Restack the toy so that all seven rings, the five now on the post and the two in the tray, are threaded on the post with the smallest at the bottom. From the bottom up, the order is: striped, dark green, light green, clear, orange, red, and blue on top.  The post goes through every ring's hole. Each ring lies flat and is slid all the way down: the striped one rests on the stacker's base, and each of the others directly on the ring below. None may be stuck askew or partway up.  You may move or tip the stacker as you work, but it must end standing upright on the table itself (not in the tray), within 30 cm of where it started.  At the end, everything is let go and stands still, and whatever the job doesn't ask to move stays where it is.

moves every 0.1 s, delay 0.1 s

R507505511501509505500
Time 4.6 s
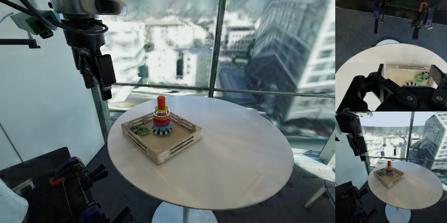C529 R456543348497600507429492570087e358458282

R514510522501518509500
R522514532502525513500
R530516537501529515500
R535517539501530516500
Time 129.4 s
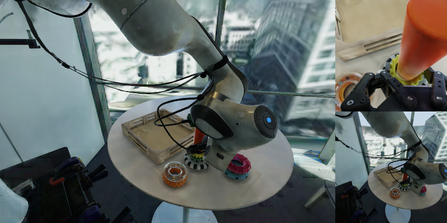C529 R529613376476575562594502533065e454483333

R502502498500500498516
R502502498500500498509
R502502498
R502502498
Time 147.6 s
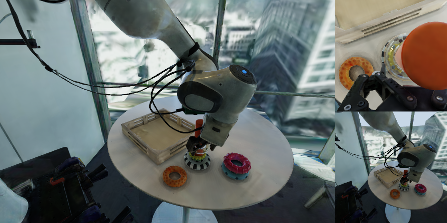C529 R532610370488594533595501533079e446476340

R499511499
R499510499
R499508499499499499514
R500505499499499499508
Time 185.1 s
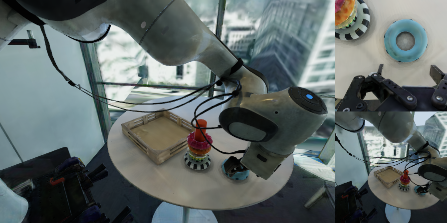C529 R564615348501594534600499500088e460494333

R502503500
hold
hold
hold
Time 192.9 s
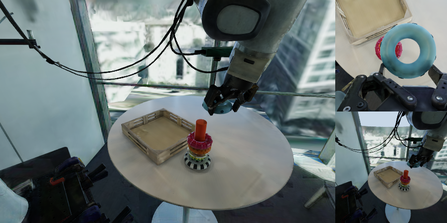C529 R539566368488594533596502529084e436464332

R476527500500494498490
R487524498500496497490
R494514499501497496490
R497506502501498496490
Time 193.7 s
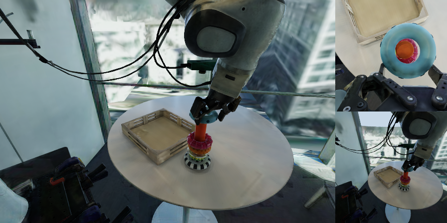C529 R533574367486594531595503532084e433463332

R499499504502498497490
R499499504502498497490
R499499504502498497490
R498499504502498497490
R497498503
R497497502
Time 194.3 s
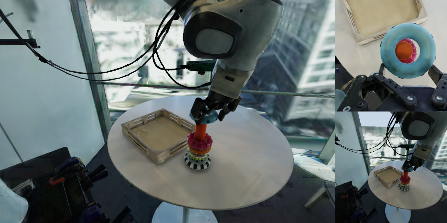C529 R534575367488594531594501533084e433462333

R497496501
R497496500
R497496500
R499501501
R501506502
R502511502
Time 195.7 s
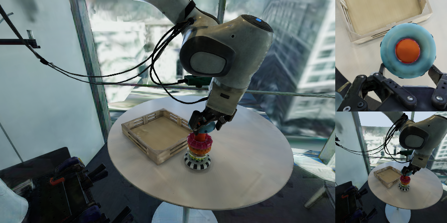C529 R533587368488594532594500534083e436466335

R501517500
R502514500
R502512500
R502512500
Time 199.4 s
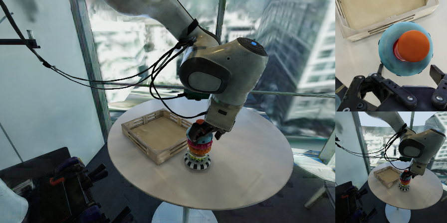C529 R535595366490594532594499533087e440469335

R513459455
R509454459
R505455465
R498468479
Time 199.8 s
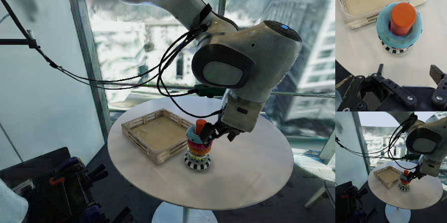C529 R541584353491594533595498532087e440468331

R494481489
R491491496498498502500
R490496497498498502500
R490496497498499502500
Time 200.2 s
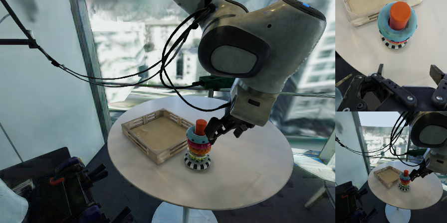C529 R542581351491594534595498532087e439466329

R490496498498499502500
R490496498498499502500
R490496498498499502500
R490496498498499502500
R490496497498499502500
R491496498
R493496498
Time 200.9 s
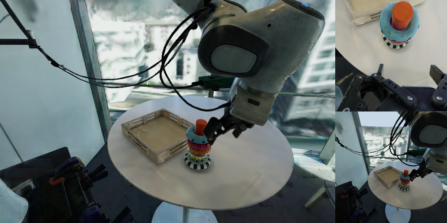C529 R541581351490594533594499534087e439466329

R494496498
R494497498
R494497498
R495498498
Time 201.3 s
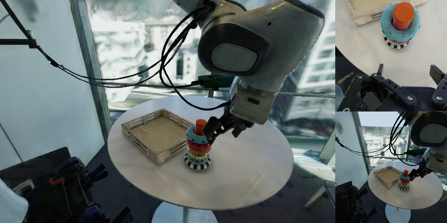C529 R540580351489594532594499534087e439466329

R495498498
R495498499
R495498499
R495498499
R495498498
R495498498
R495498499
R496499499
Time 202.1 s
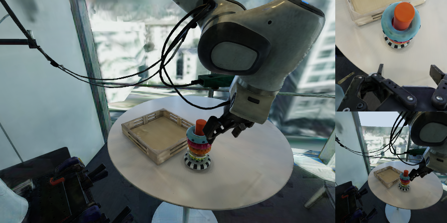C529 R540580350489594532594500534087e439465329

R497500500
hold
hold
hold
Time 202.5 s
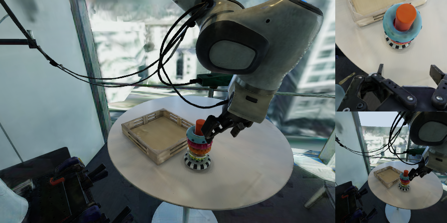C529 R539580351489594532594500533087e438465329

hold
hold
hold
hold
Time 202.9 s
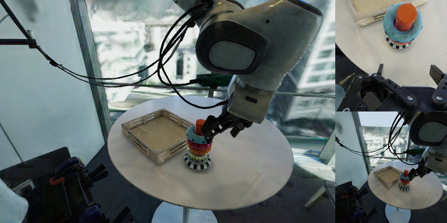C529 R539580351488594532594500533087e438465329

hold
hold
hold
hold
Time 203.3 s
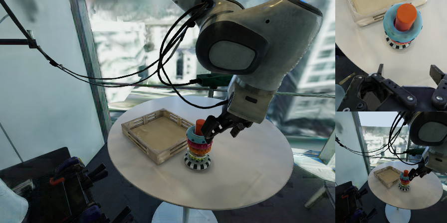C529 R539580351488594532594500533087e438465329

hold
hold
hold
hold
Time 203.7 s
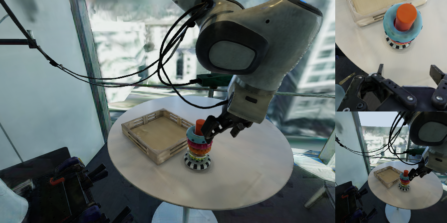C529 R539580351488594532594500533087e438465329

done
